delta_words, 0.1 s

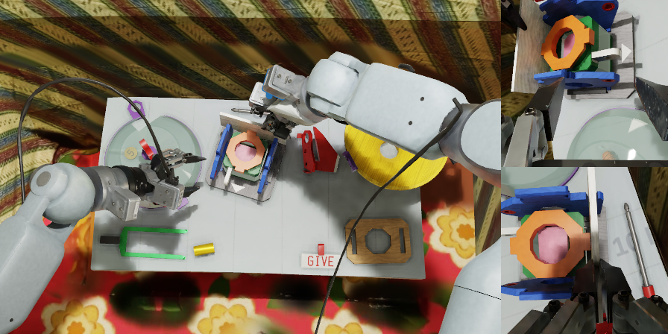R 28 1190 413, -36 93 10, 30 1 95, 6. L -100 1191 317, 68 67 29, -22 57 -80, 60. Camera 1316, 0 96 27, 100 0 0

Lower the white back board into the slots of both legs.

R left 1 down 3 away 1 tipaway 0 close 6 L right 0 tipaway 0 close 1
